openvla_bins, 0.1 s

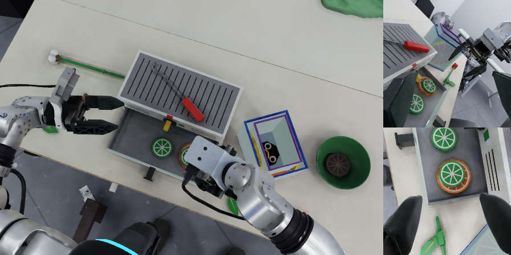R 27 75 723, -45 -8 89, 51 -84 18, 58. L -145 -24 686, 100 3 3, 1 57 -82, 75. Camera 827, 0 -26 -96

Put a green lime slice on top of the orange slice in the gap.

126 127 131 124 131 124 181 128 128 128 128 128 128 236
